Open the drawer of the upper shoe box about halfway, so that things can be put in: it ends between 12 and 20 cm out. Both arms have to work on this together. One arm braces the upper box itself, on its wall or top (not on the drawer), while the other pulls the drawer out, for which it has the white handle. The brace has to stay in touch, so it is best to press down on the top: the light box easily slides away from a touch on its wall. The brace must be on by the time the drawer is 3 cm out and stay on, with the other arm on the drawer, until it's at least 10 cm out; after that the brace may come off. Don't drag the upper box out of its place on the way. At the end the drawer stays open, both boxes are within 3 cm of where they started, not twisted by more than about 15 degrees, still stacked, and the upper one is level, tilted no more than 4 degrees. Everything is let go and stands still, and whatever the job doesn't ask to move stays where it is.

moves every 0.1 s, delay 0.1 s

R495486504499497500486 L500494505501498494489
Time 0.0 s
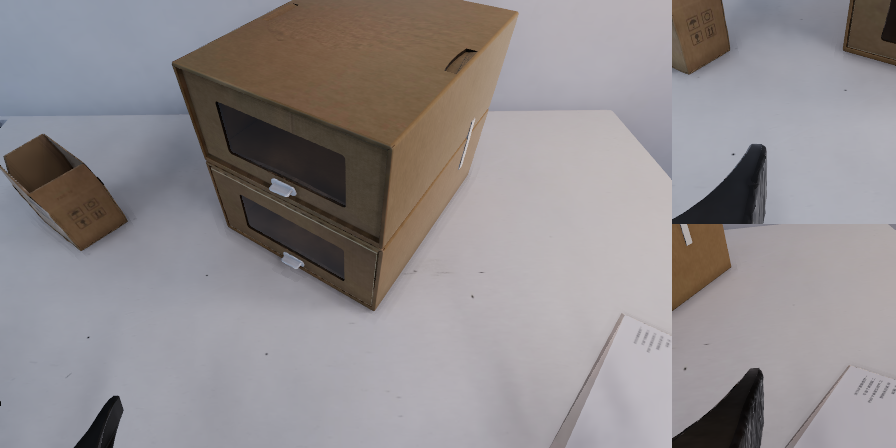C549 R588580278505532594600506493100 L440585275501535594600506497100

R490473508498495500486 L501487510502497489489
R489467509499494500493 L500483512503496487495
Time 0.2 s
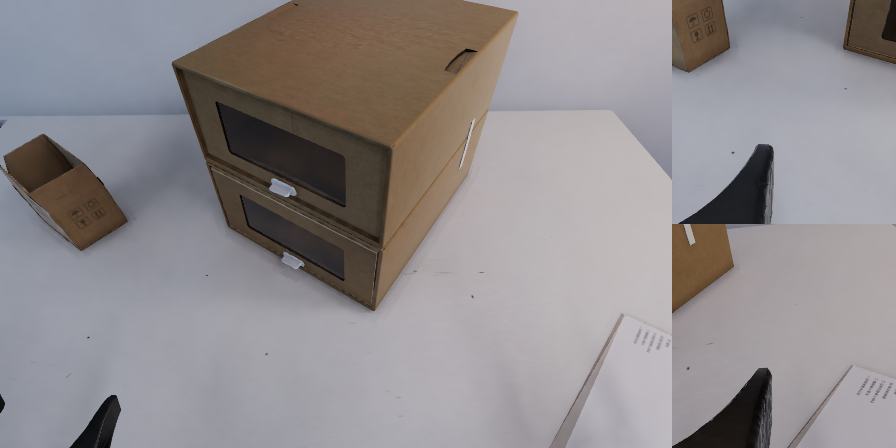C549 R587577279502533594600506495087 L440585276501536593600503498090

R488464512499494499484 L502478515504496484489
R487464514497493499485 L503475517505496482489
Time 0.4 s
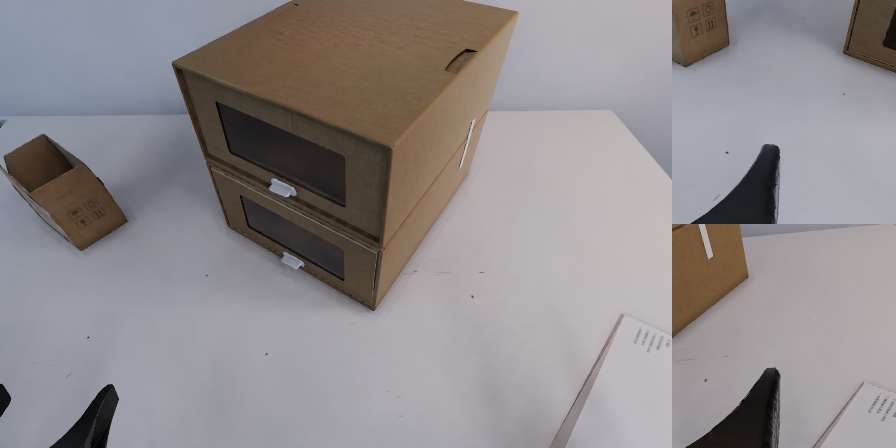C549 R585571280499533594600507499079 L440583277501536593600496500085

R488467514497494498493 L504476517505497483494
R487467516497494498485 L505476518505497483488
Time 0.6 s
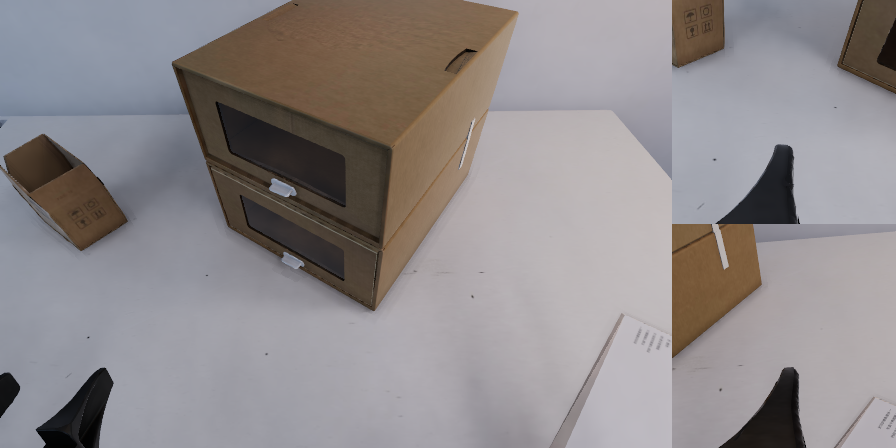C549 R583565282496534594600507502072 L441581280503534594599486502079

R486467518497493498485 L506476520505497482489
R487470518498494498493 L506477519504497483495
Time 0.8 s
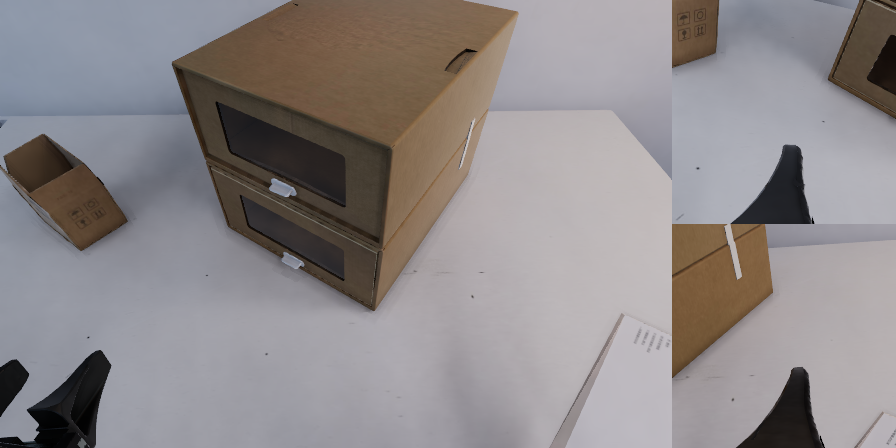C549 R581560285493536593600506505058 L442579282505533594597478503069

R485471520498493498485 L507478520504497483488
R483471523497493498485 L508479521504498482488
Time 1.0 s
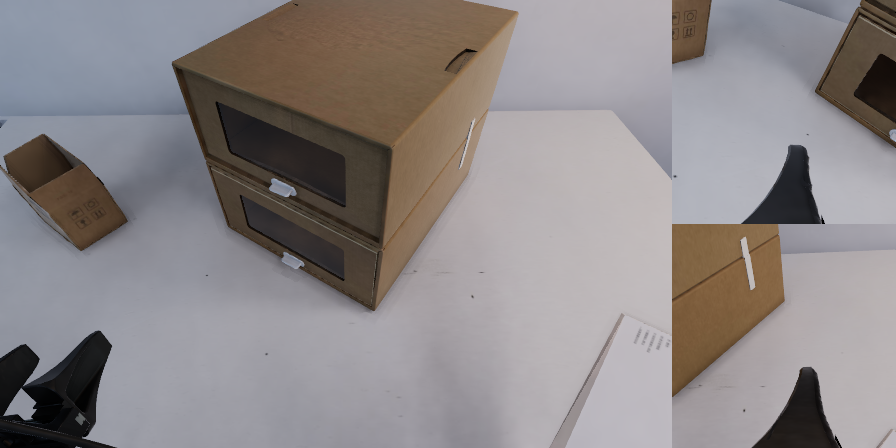C549 R578555288489536593599506509051 L443576285506532595595469504063

R484473521498493498492 L508481520504498483494
R483474523498494498485 L509481521504499482489
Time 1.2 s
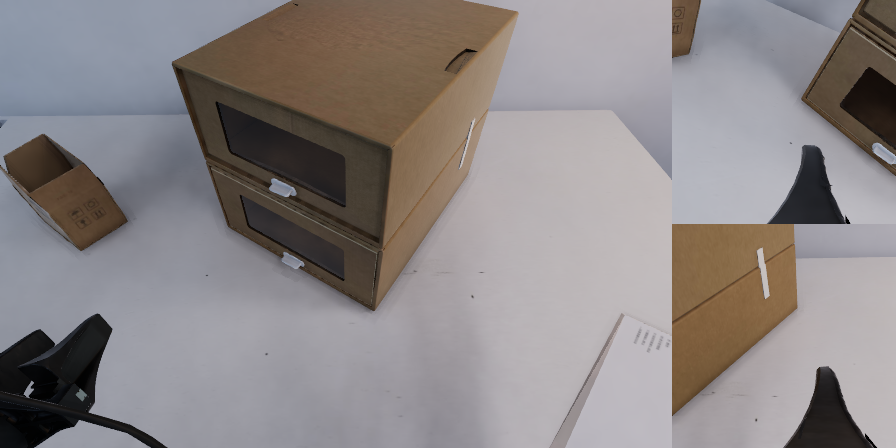C549 R575550292485538592599505513043 L445574288509530595592461504058

R482474526498494498485 L511482522504499481489
R483477525498494498493 L510483521504500483494
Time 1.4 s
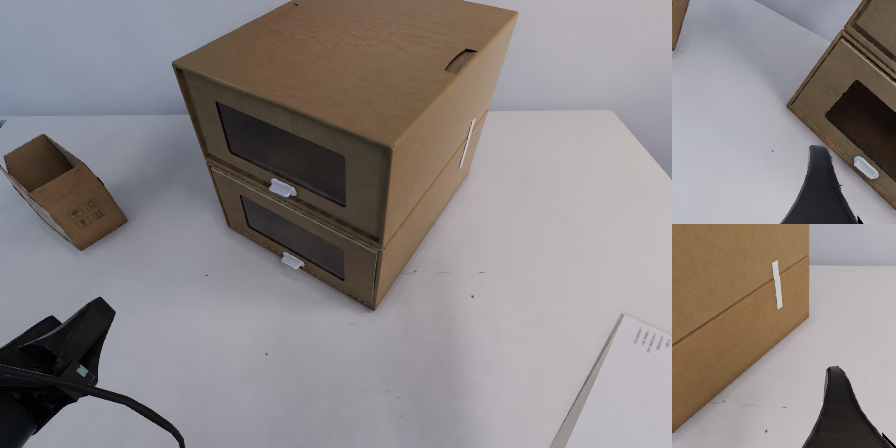C549 R572546295482539591598505517030 L446573291510529595587451506048

R482478526498494498485 L512484521504501483488
R479479528497493497485 L515485522503502483489
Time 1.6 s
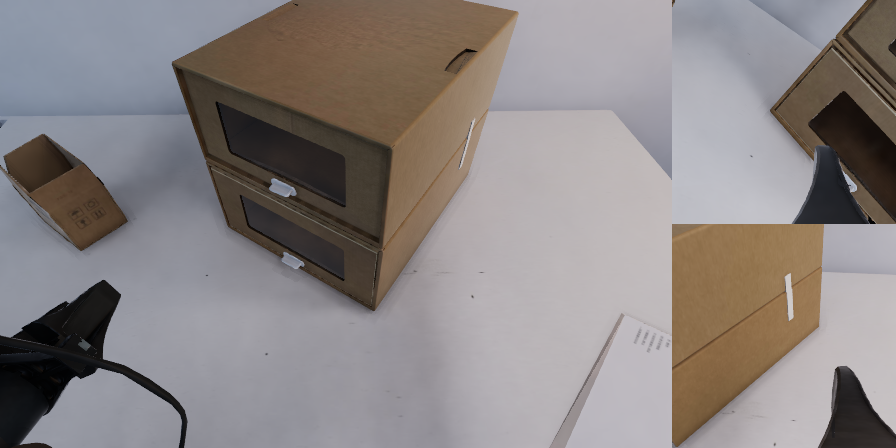C549 R570542299480539590598504520022 L448572294512527595582444506042

R479481526497493498493 L514486520503502484495
R477483527498494498485 L514487521502502484488
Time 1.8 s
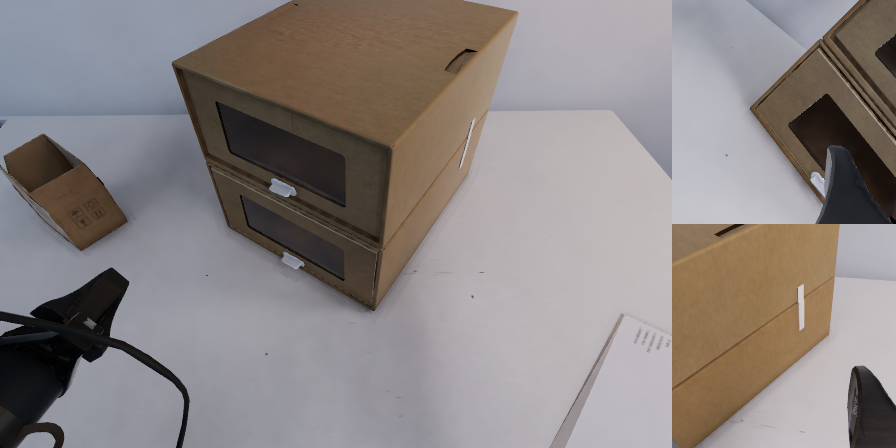C549 R566538304477541588597504524015 L451571297516526595577436505037

R475484528498493498485 L516488521502502483488
R477486526498494499500 L515489519502502484494
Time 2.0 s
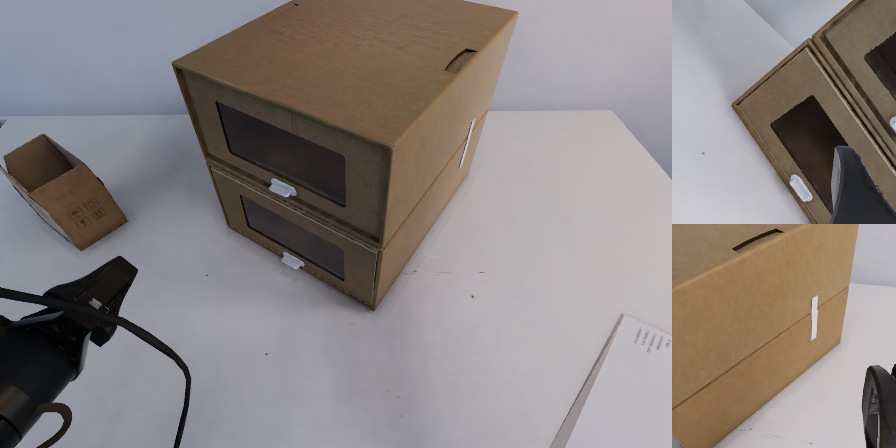C549 R562536308473542587596504527000 L453571300519526595571429505026

R476488527498494498500 L516490519502502484500
R472490529498493498500 L519491519501503483500
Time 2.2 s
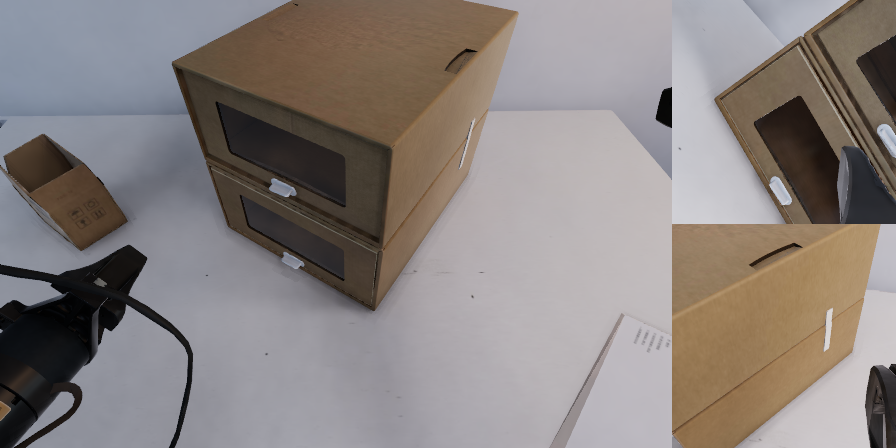C549 R558535313472544585595504530000 L454570303521524595564423506026

R473491527498494498500 L518492518501504485500
R473492527499494498500 L519493517501504484500
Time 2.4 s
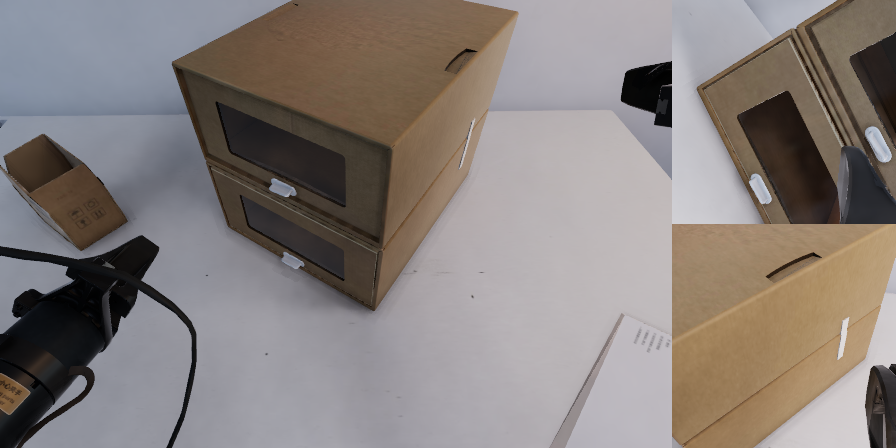C549 R553533317468545583594504534000 L457570305524523594557418506026

R471493527499494498500 L521494517500504483500
R473495525499494498500 L519494516500504485500
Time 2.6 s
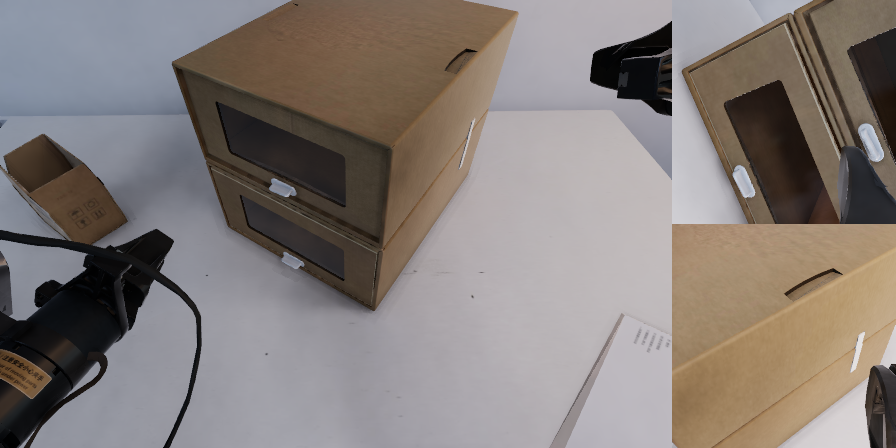C549 R548532322466546582593503537000 L460572308528524593550414507026

R471497525499494498500 L520494515500504484500
R468498526499494497500 L522496515500505484500
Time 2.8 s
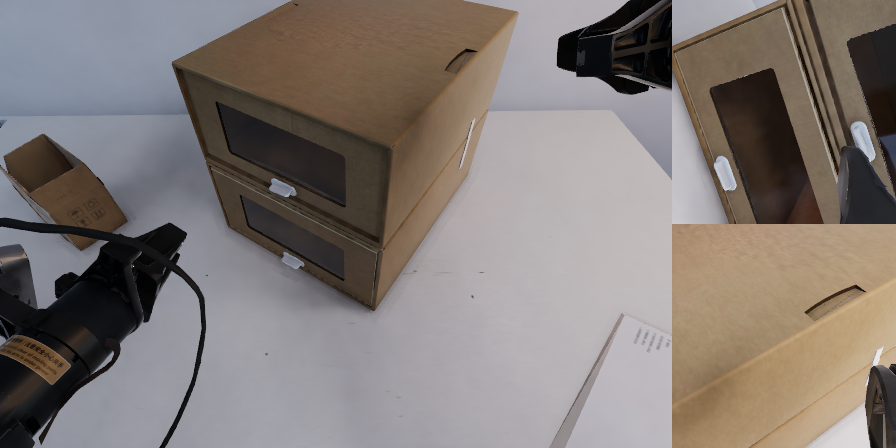C549 R544531326463547581592503540000 L463572310531523592542410508026

R469499523499494497500 L521497514500505485500
R469501523499494497500 L521497513499505484500
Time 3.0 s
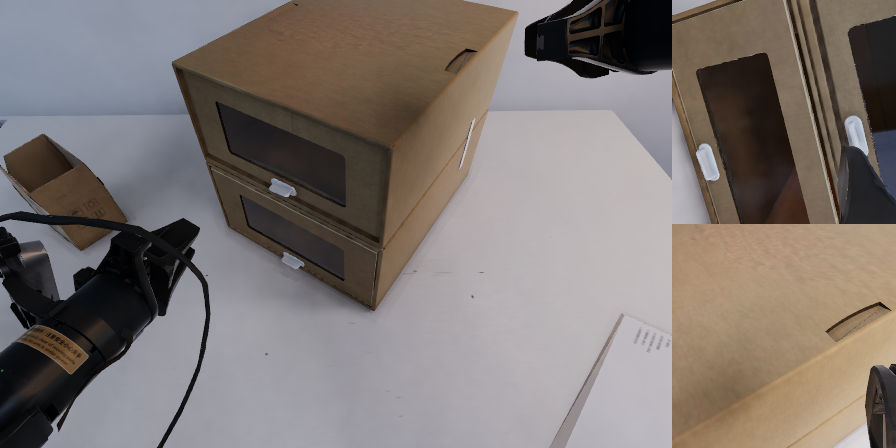C549 R538531330461548579590502544000 L466573312534521591535407509026

R469503522499495498500 L521498512499505484500
R470503520499495498500 L520498511499505485500
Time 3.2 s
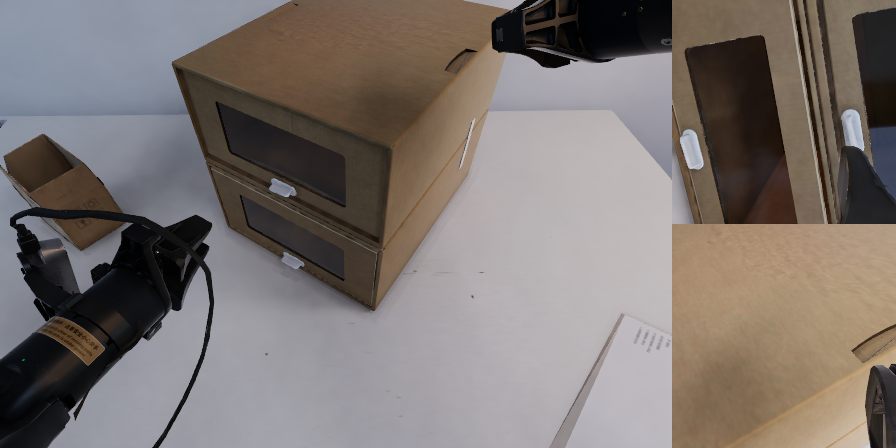C549 R533532333459548577589502546000 L469574314538520590526404510026

R480503514499497498500 L514496508500503490500
R483503511499497499500 L512495507500503492500
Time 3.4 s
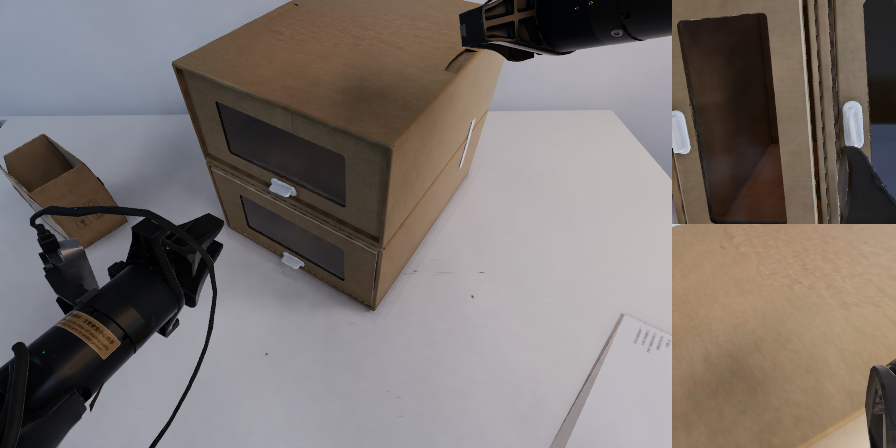C549 R528533336457550575587502549000 L471575315541519589520403512026

R484502509 L512496506500503493500
R485502509500498499500 L512497506500503493500
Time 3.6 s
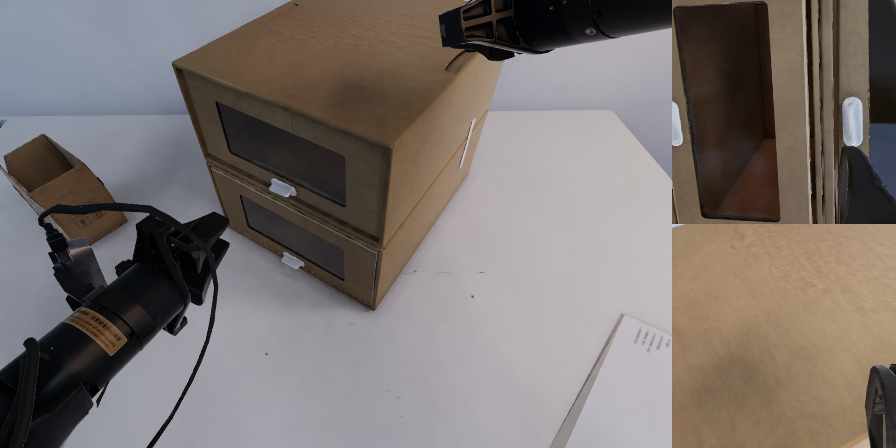C549 R526533337456550575587502549000 L472575315542519589517402513026

R487502508 L511496505501503493500
R489502507500498499500 L509496505501502494500
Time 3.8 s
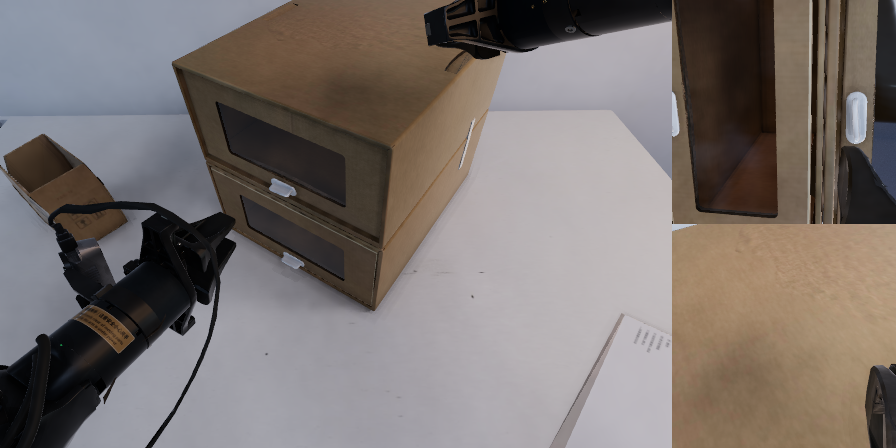C549 R524534338456550574586502550000 L473576316543519588514402514026

R490502507 L508495505501502495500
R491501506 L508495505501502496500
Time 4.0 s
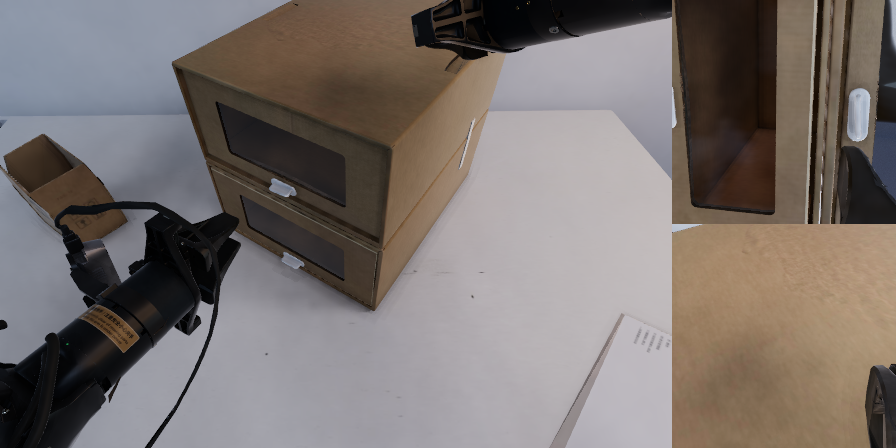C549 R522534339455550574586502551000 L474576316544518588511402515026

R491501505500498499500 L508495504501502496500
R491501505 L508495504502502496500
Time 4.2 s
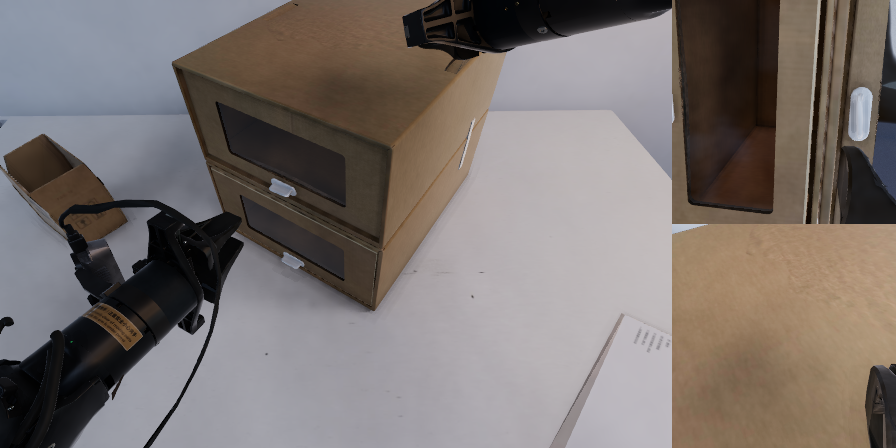C549 R521535340455550574586502552000 L475576316545518587509402516026

R493501504 L507495504502502496500
R495500503 L506494503502502497500
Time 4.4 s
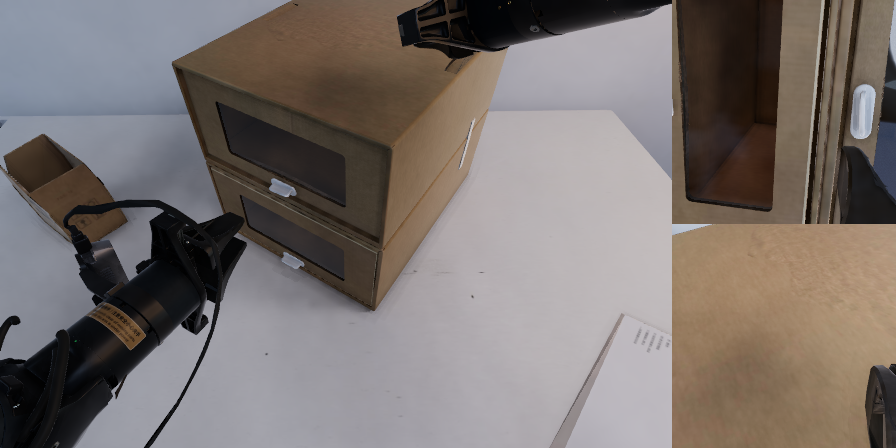C549 R520535340454551573585502552000 L475577317546518587508402516026

R498499502 L505493503502501498500
R499499502 L504494503
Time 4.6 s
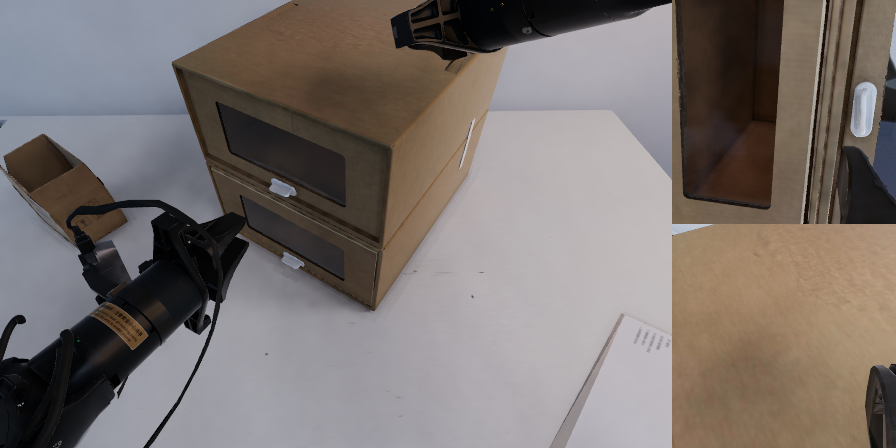C549 R519535340454551573585502553000 L476577317546518587507402516026

R499499502 L503494503
R499499502 L503494503
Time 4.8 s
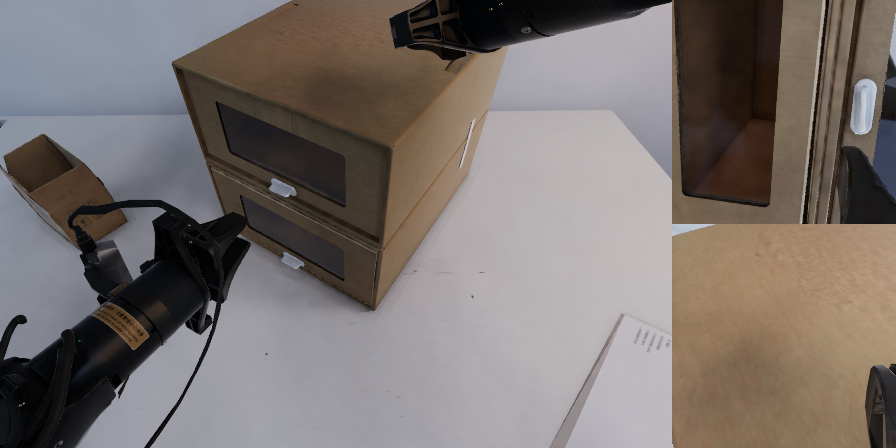C549 R519535340454551573585502553000 L476577317547517587507402516026

L502495503
L501497502
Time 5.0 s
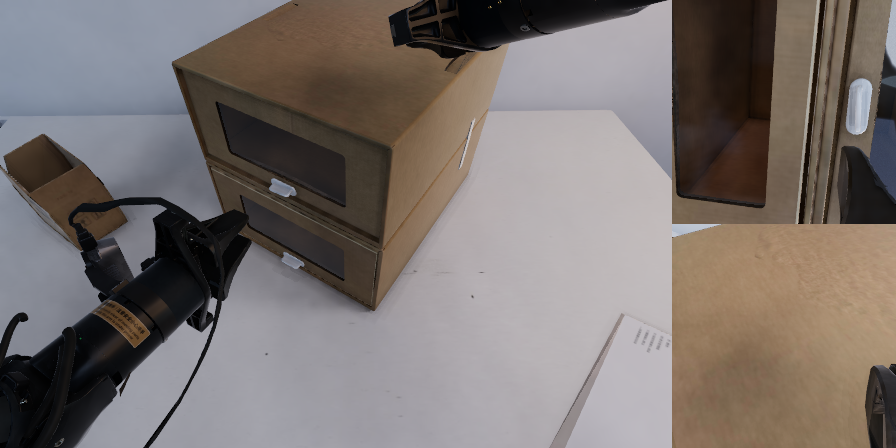C549 R519535341454551573585501553000 L477576317547516587506401515026

L500498501
hold
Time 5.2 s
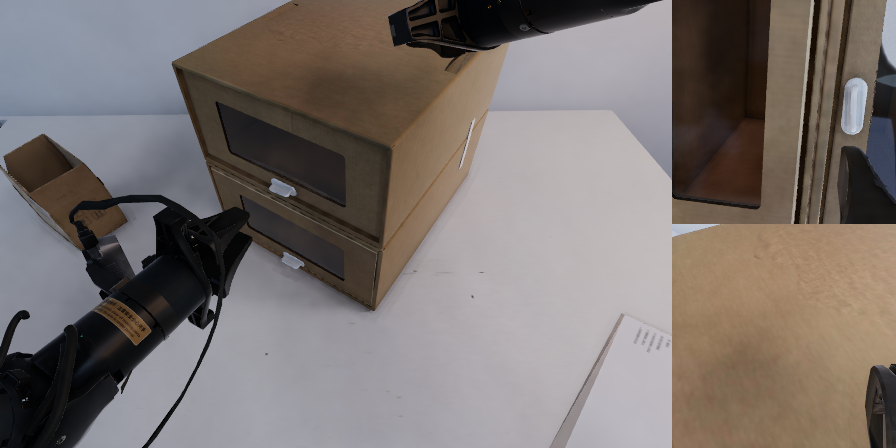C549 R519535341454551573585501553000 L477575317547516587506401514026

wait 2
R489507505500499500500 L505501510
R479514509499498499500 L510501518
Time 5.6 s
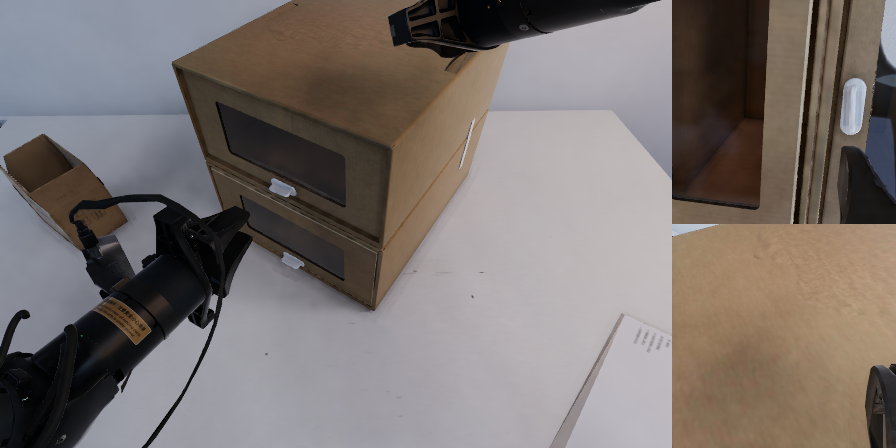C549 R518535341454551573585501553000 L477575318547515587506401514026

R480513509 L509501517
R485516507500498500500 L507502517
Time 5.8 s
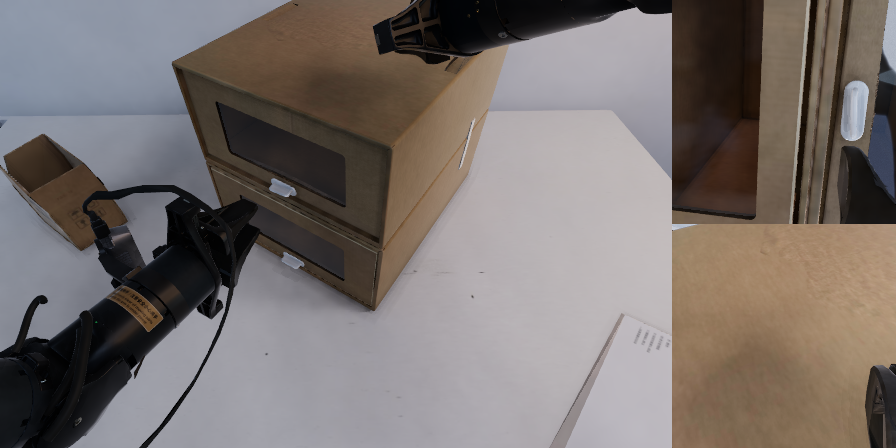C549 R514539342454553571584500554000 L479575322548514587506401513026

R489515505 L507504516499499501500
R491515505 L507505516
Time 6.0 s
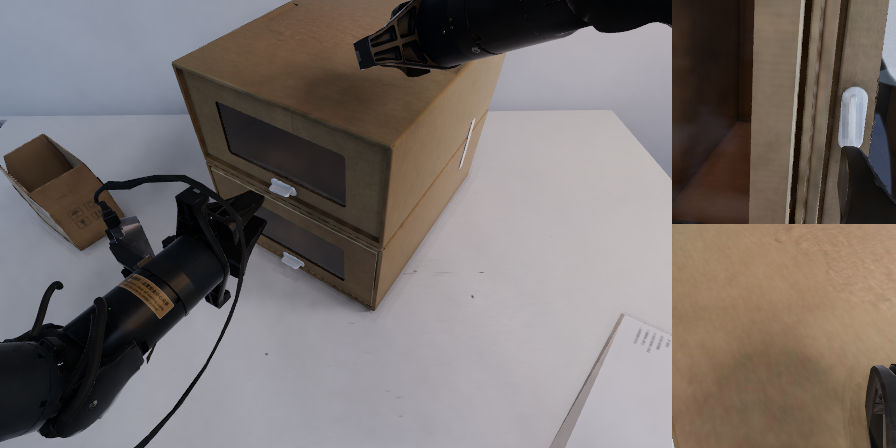C549 R512541343453553571584500555000 L481575324548514587506401512026

R493514504 L505505512
R496514503500499501500 L504506510
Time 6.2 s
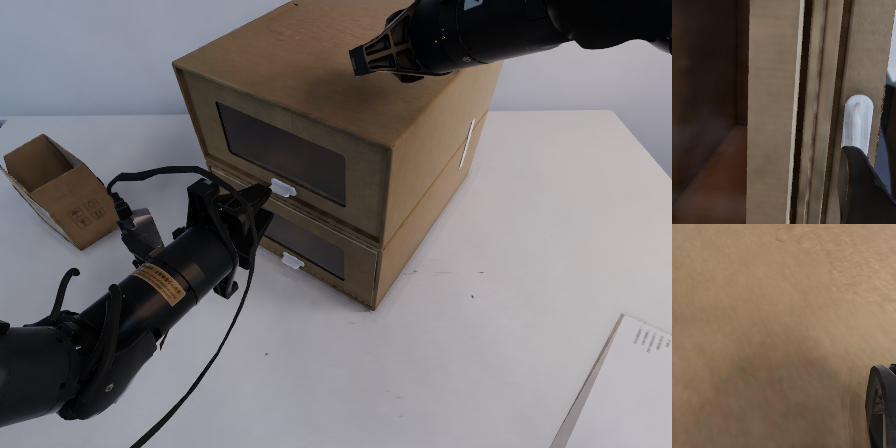C549 R511544344453553571583500555000 L482575327548514587507401512026

R498513502 L503506510
R498511501 L503505509
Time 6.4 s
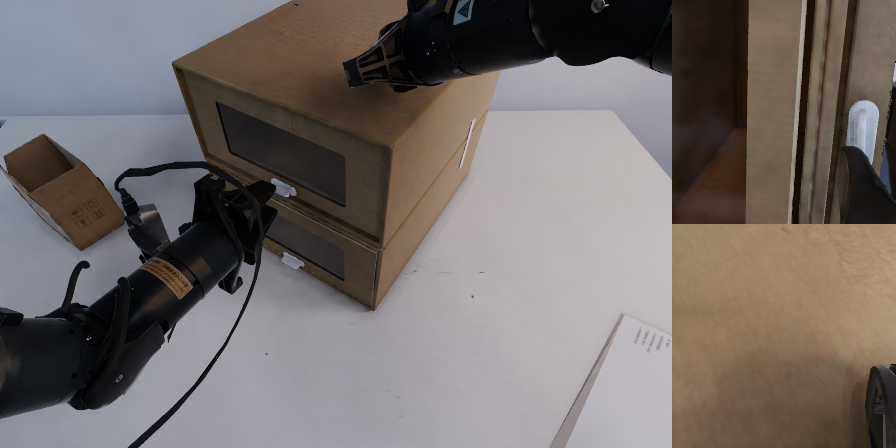C549 R510545344453553570583500556000 L483575328548514587507401512026

R499511501 L503505508
R499510501501499501500 L503505508
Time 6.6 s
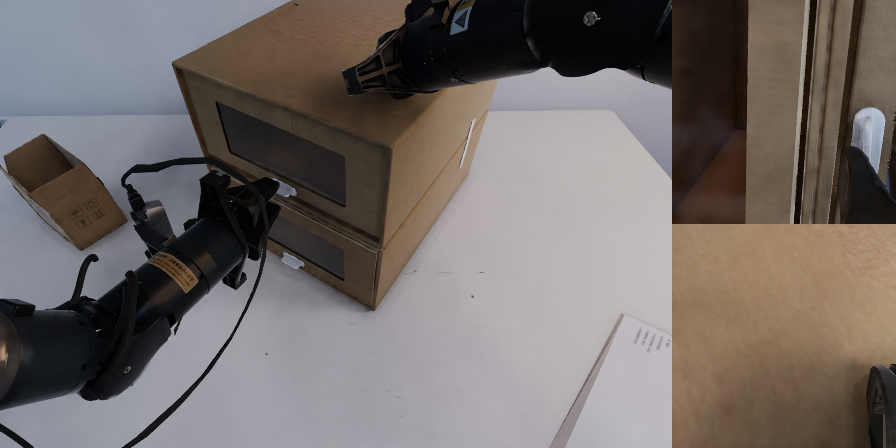C549 R510547344453553570583500556000 L484576330548514587507401512026

R499511501 L503505508
R499513500 L503504507
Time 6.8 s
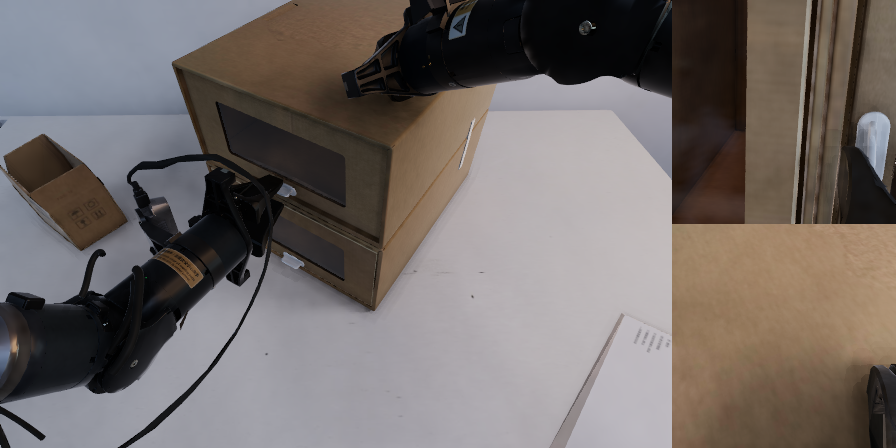C549 R510547344451551571582499557000 L484576331548514587507401512026

R501513500 L501504505
R501512499 L499504502
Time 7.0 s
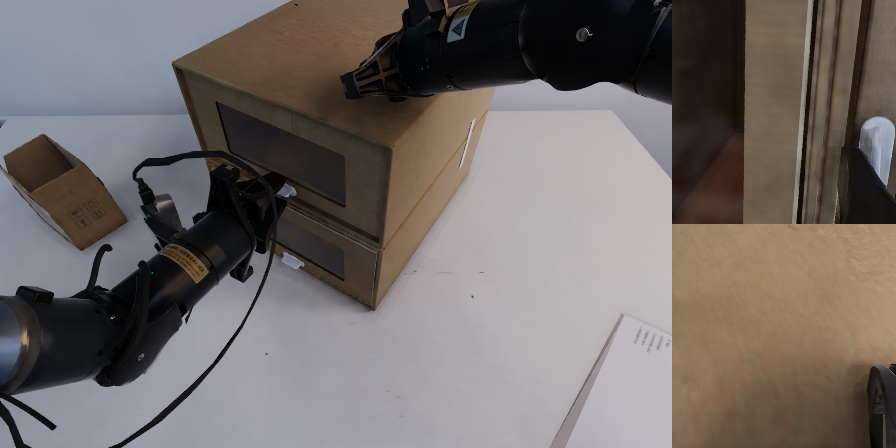C549 R509547345451550572582499557000 L485576332548514587507401512026

R502512498497500499500 L499504501
R502513498497500499500 L499504501
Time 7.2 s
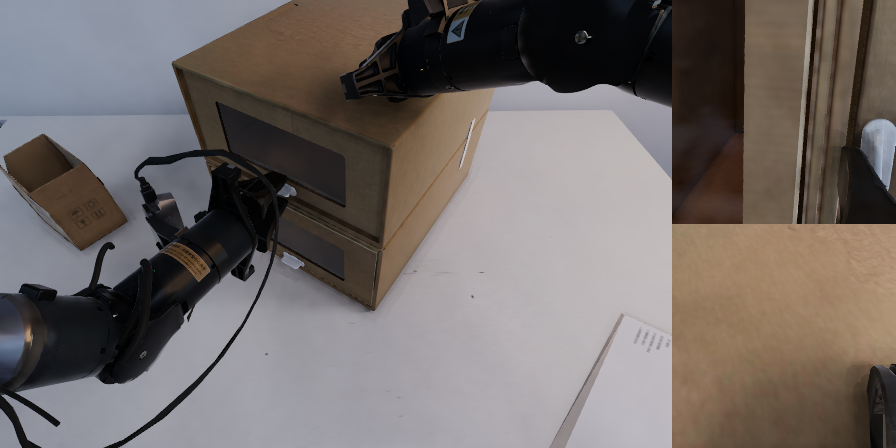C549 R509547345451550572582499557000 L485576332548514587507401512026

R502512498497500499500 L498503500
R502512498497500499500 L498503500
R502512498497500499500 L499503500
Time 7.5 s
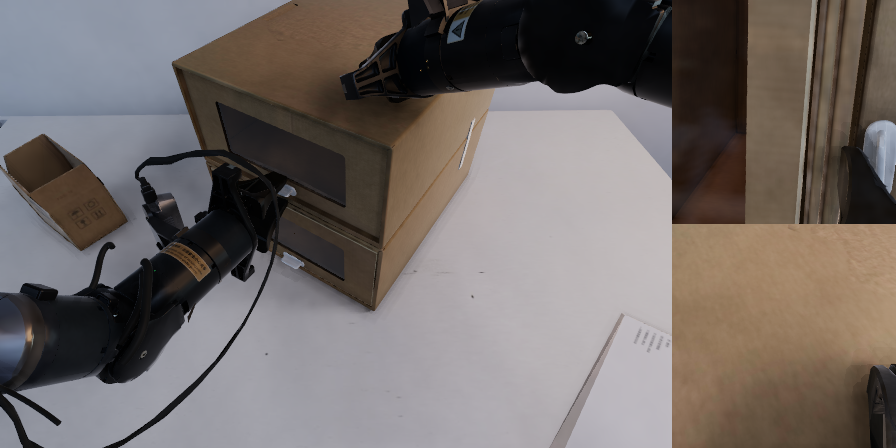C549 R509547345451549572582500557000 L485577332548515587507401513026

R502511499497500499500 L499502500
R502511499497500498500 L499502500
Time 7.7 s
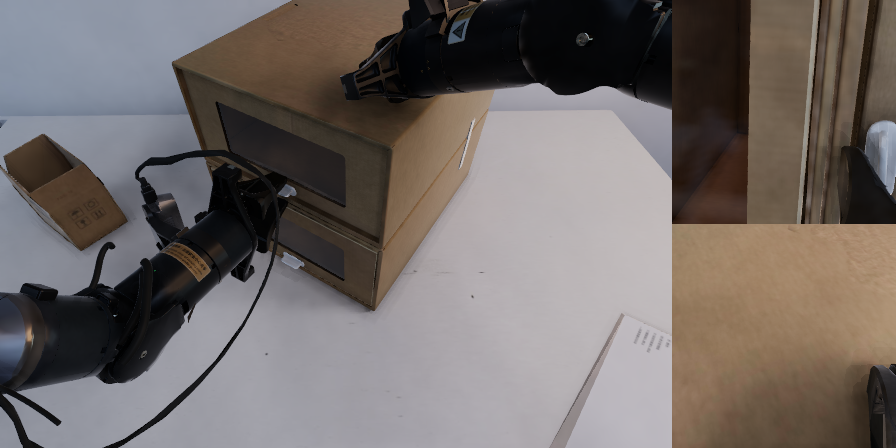C549 R509547345450549572582500557000 L485577332547515587507401513026

R502510499497500498500
R501510499497500498500
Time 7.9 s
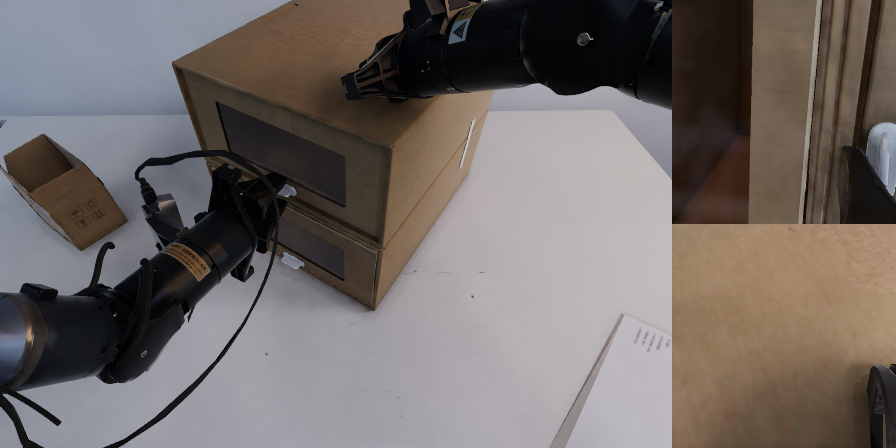C549 R509547345450549572582500557000 L485577332547515587507401514026

R501509499497500498500
R501509499
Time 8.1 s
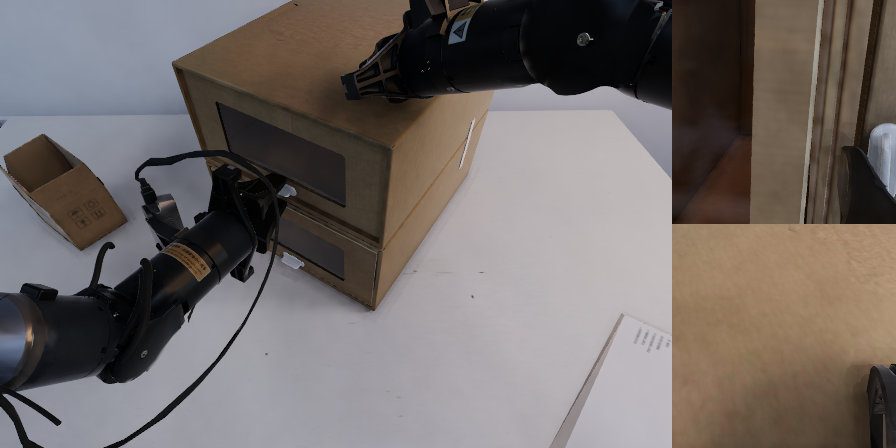C549 R509547345450549572582500557000 L485577332547516587507401514026

R501508499 L501501501500501500494
R501507499 L502501502500501500494
R501507499 L502501502500501500488
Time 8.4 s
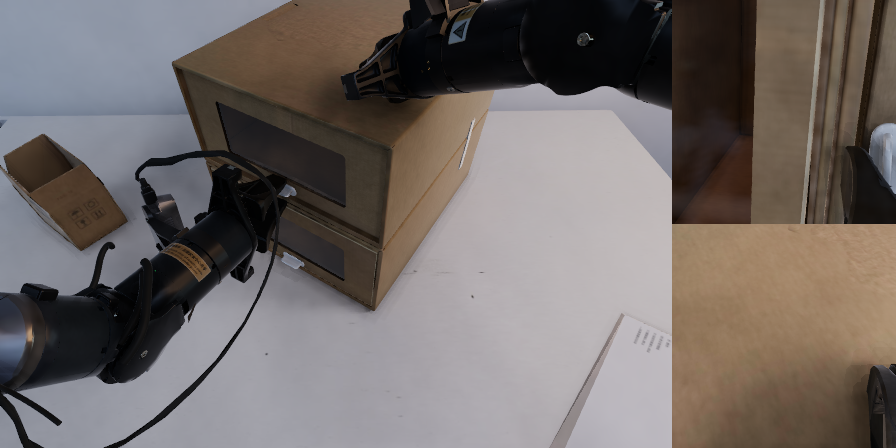C549 R509547345450549572582500557000 L485577332547516587507401514021

R501507499 L501500502500500500488
R501507499 L501500501500500500490
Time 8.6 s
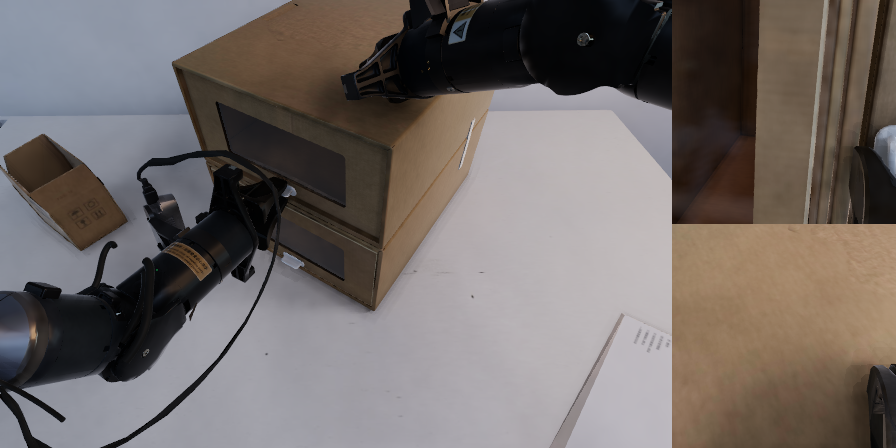C549 R509547345450549572582500557000 L485577333547516587507401514011

R501507499 L501500500500500500493
R501507499 L501500500500501500495
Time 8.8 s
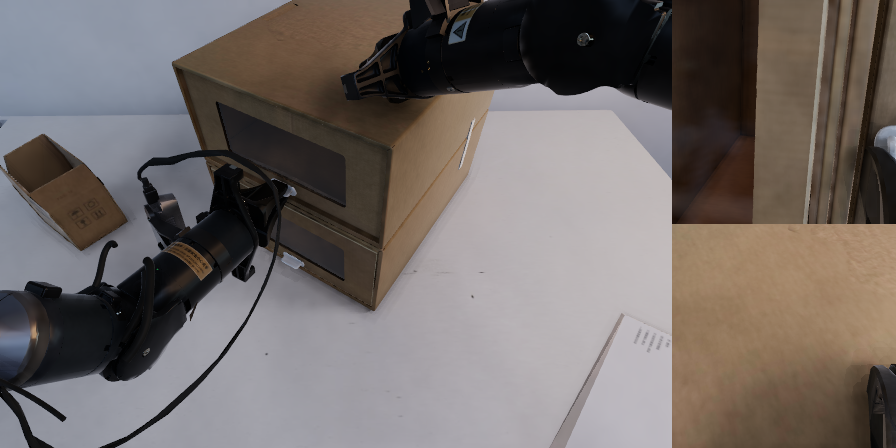C549 R509547345450549572582500557000 L485577333547516587507401514007

R501507499 L501500500501501500495
R501507499 L501500500501501501495
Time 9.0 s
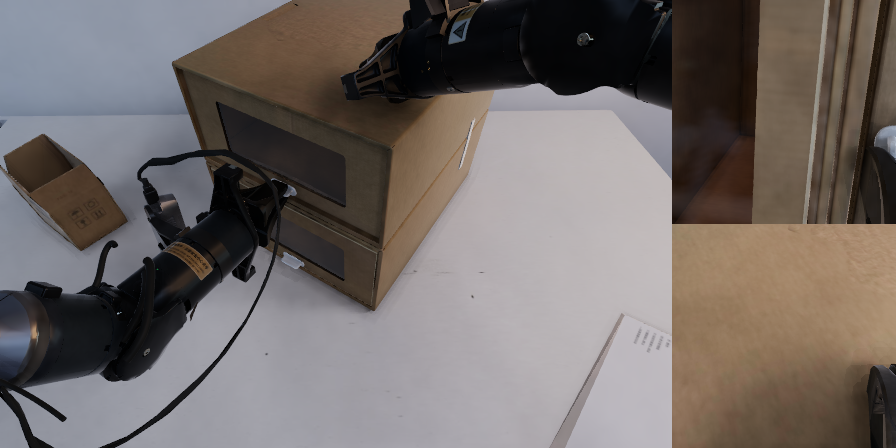C549 R509547345450549572582500557000 L485577333547516587506401515007

R501507499 L492500488501500501504
R501507499 L484500476
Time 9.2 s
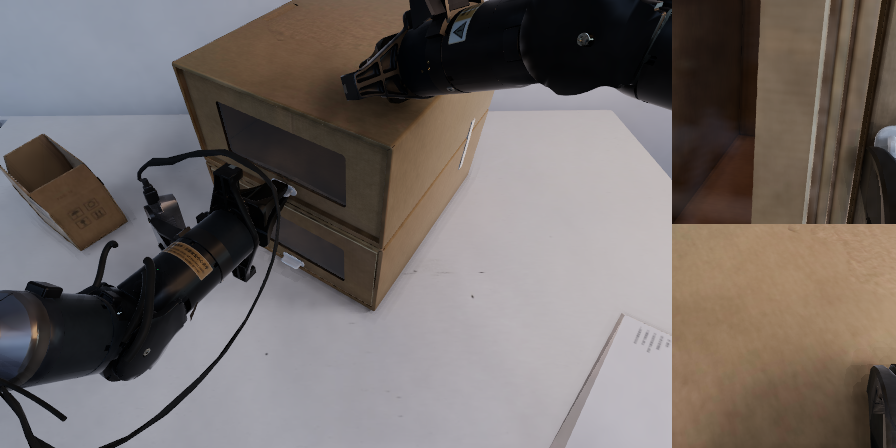C549 R509547345450549572582500557000 L485577333547516587506401515007

R501507499 L477500465
R501507499 L475500461
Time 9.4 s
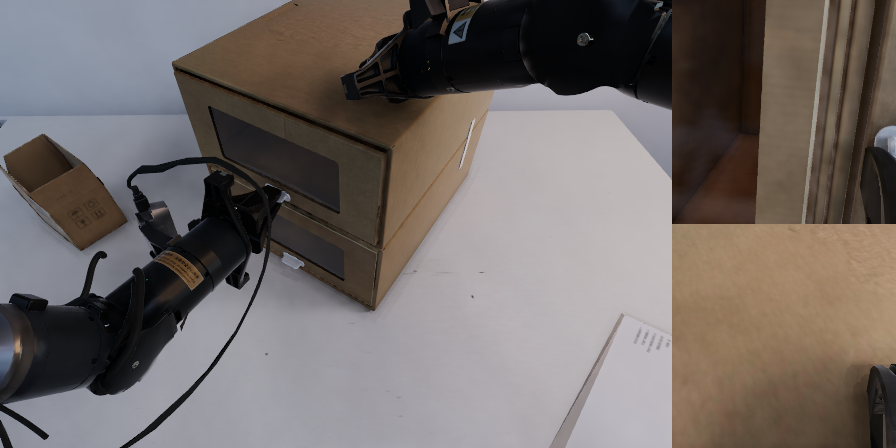C549 R509547345450549572582500557000 L481577327546516587506401515007

R501507499 L475500460
R501507499 L476500460
